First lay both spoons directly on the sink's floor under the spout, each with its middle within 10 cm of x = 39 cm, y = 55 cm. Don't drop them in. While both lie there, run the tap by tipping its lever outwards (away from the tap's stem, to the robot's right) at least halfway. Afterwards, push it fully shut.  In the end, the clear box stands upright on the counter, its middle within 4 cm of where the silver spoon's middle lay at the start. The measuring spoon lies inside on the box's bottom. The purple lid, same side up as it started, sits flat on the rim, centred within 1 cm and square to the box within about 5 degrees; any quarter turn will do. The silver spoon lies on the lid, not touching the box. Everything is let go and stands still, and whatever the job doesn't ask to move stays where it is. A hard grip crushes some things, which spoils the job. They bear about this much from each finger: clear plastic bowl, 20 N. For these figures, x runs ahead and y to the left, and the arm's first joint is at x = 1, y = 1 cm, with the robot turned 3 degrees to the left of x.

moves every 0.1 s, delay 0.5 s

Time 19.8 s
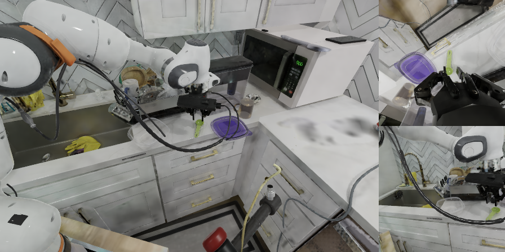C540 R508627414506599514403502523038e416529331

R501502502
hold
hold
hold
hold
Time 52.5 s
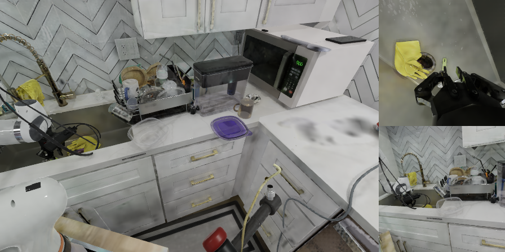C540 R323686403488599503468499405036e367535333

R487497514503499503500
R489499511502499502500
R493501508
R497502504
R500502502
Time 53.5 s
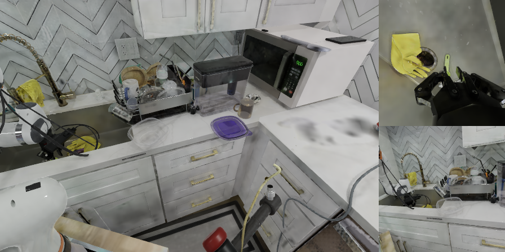C540 R319689408487599505469501405036e364540336

R500498499
R500498499
R500498499
R500498499
R500498499
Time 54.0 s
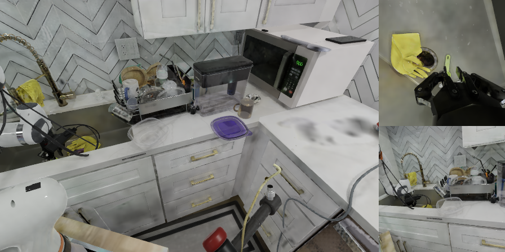C540 R319689408487599505469501405036e364540337

R500498499
R500498499
R500498499
R500498498
R500499498
R500500498
R501500498
R501500498
R496508500
R492515502
R484528506500499500500
R478540511500498500500
R477545515
R479546517
R484541516
R488535515
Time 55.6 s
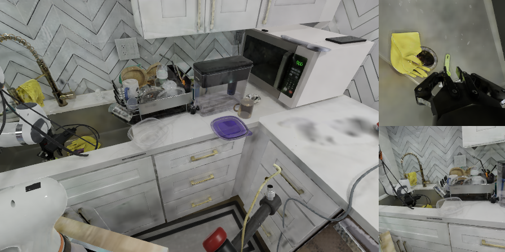C540 R317690407487599504470500405036e362542338

R491527513
R493521511
R494515509
R495512508
R496510507
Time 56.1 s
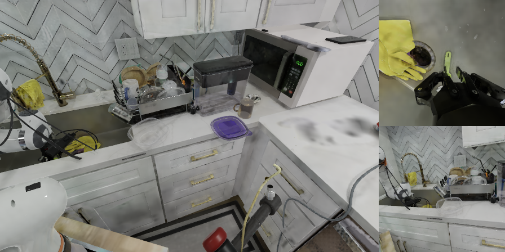C540 R312702409487599503472499404036e358550343

R497509507
R497509507502500500463
R497509506502500500464
R498509505501500500467
R498507504501500500477
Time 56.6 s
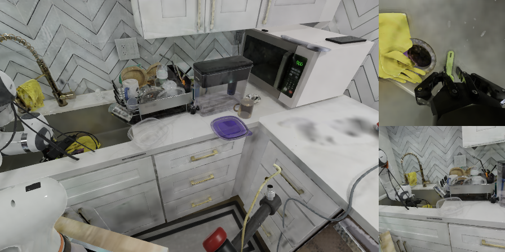C540 R311704410487599503472499404036e357553344

R499506501500500500482
R500506500500500500482
R501506499500500500482
R501506499
R501506499
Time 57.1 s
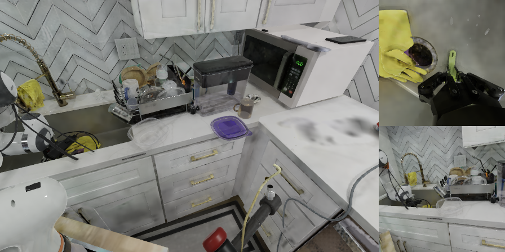C540 R311705412487599505471501404018e357554345

R501506499
R501506499
R505498497
R508490495
R515475492
R521459489
R527445486
R531435483
R530439480
R528447478497499499490
R522462479497499499490
R518475481497499499490
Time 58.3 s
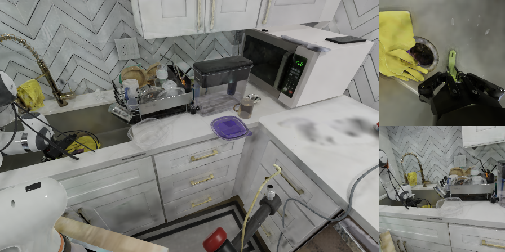C540 R313699413486599507471502404018e359549342

R514484484497499498490
R513489486497499498490
R511490488497499498490
R511489490
R509489492
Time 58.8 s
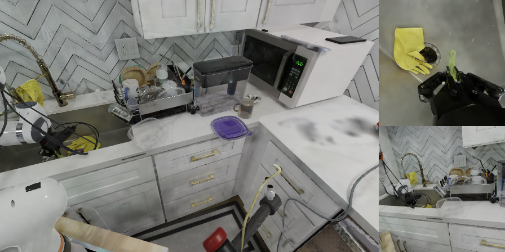C540 R317687411485599507471503404018e364540337

R507490494
R503493496
R501498498
hold
R499503501
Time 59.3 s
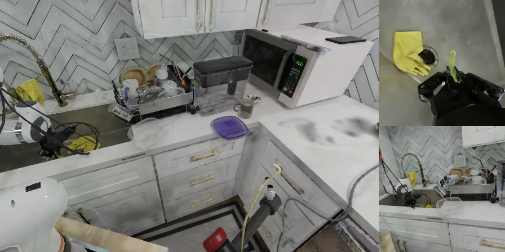C540 R320685408487599505472501404018e365538335

R498503502
R498503502
R498503502
R498503502
R498503502
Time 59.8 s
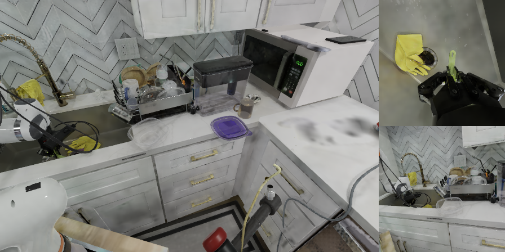C540 R321683407487599504472500404018e366536334

R498503502
R498503503
R498502503
R497501503
R497500503
R498500503
R499500502
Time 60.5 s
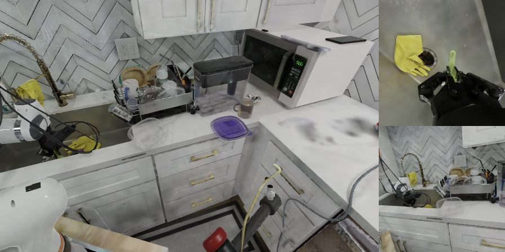C540 R321684407487599504472500404018e366536334

hold
hold
hold
R504490500
R507480499
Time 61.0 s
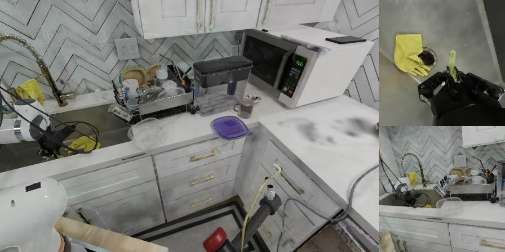C540 R320684407487599504472500404018e366536334

R514460497
R520442493
R530424485
R539412477
R549410468
R556412462
R565422456
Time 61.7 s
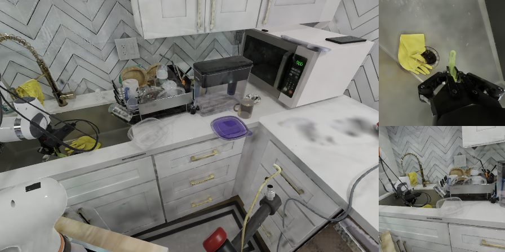C540 R321679410487599506472502404018e369533331

R571430453
R578443450
R581451449
R584462448499498502490
R585468448500497502490
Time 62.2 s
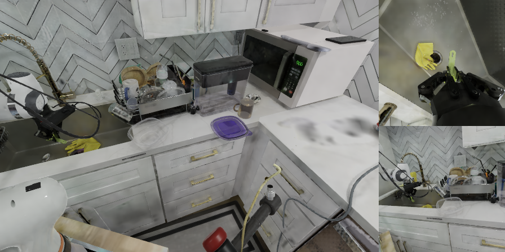C540 R339647407488599506471502404018e386520312

R587474452500496502490
R587478457500496503490
R585481466500498503490
R584484474500499503490
R575488483500510502490
